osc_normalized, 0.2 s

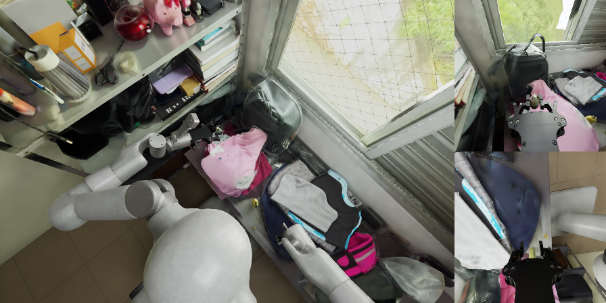R 269 -165 172, 0 0 -100, -99 12 0, 36. L 330 336 341, 92 -25 -31, -24 -97 8, 22. Camera 119 25 1201, 20 24 -95, 76 -65 0

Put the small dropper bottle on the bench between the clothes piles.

[0.000, 0.000, 0.000, 0.000, 0.000, 0.000, -0.03, -0.036, -0.141, -0.100, 0.008, -0.020, -0.067, 1.00]
